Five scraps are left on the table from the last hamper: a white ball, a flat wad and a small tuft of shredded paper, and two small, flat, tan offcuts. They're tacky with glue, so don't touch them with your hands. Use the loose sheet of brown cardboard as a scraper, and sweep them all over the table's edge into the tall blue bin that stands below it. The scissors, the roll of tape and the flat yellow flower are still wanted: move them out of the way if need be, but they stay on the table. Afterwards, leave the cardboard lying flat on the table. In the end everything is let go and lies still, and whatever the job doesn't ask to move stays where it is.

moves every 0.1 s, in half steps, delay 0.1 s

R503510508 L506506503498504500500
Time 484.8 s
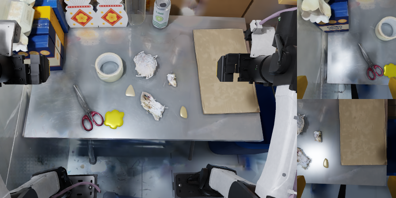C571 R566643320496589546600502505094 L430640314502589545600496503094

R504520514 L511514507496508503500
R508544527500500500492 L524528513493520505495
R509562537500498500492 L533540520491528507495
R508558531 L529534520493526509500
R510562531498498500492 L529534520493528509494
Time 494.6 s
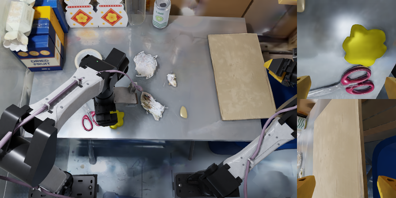C571 R620706354435551556564577504070 L474701309494600492522494403087

L516486480506494497500
L514486484506496497500
L514486484507496495500
L514486484507496495500
L514484484507496495500
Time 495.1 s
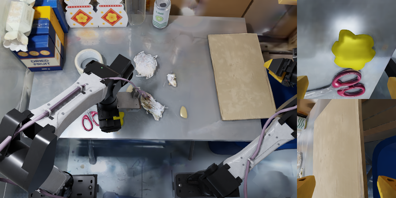C571 R620706354435551556563577504070 L477701305494600492523494403092

L513486488505496495500
L509486493506496497500
L508486497506496497500
L506486497505498495500
L506486499505498495500
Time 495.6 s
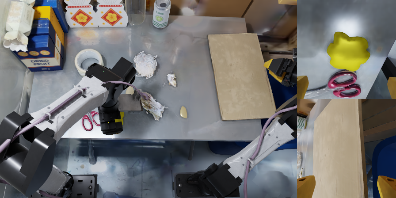C571 R620706354435551556563577504070 L478701304494600493524494403092

L506486497505498495500
L504488499506498497500
L504494499
hold
hold
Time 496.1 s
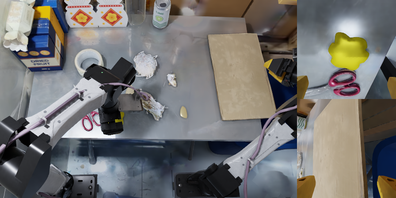C571 R620706354435551556563577504070 L478700303496600495524496403092

hold
hold
R492506501 L502514500500504500500
R484512500 L504526499500510500500
R468524500500496500500 L508550497498516500500
R456520502 L509570495496524503500
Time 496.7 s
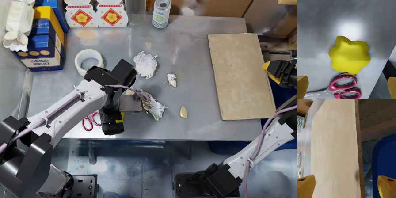C571 R619710353434551556562578503070 L479702304497600497523498403092

R451508508501494496500 L505574491493522505500
R445494513503492496500 L498570486491516507500
R462472517505494493493 L495546491493510505492
R477466513507496493493 L495530493493508505492
R487466512505498493477 L495520495495506505481
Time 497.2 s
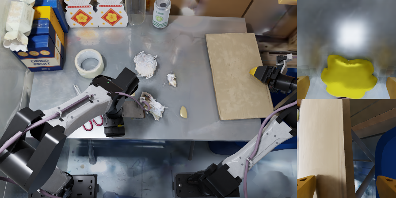C571 R611718352432550553561579504068 L481711304497600498515499401088

R491466511505498493480 L497518494494504503484
R493468509503496492471 L495516495494504503481
R497474506501498492480 L495516495495504505488
R497462504501496490474 L497508496494504503493
R494450503500494486479 L497502496494504503500
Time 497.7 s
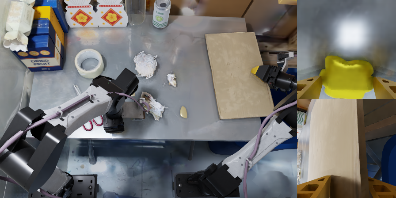C571 R609714354430545556557582504030 L481712304497600498514498401058

R492428501501492478479 L494480497494502503500
R486406502503490475481 L490456499
R474398501503490473478 L467452512500490500500
R470414500502488469484 L451454529507480495500
R477448495498490472491 L449464527507480495500
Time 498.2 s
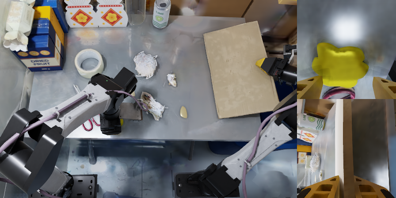C571 R606697355429542557554584504008 L477709302494600494516495401057

R477450491498490470494 L438478520504478497500
R474442489498492466500 L427488512500476500500
R470430490497492464500 L416494507500474500500
R467416492497494462500 L416494505500474500500
R463408493500498466497 L416494505500476500500
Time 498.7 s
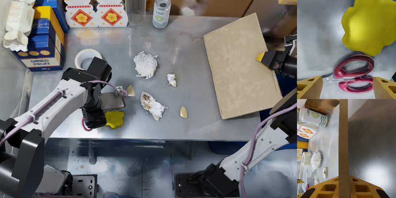C571 R601687354433551554564577507003 L463706306497600496535497406057

R461402495502500469497 L414494507498476500500
R461394495502502469497 L414494505498474500500
R461394497502502471497 L414494505500474500500
R461396497502502471497 L416494505500476500500
R467400498505502473497 L424508504500478500500
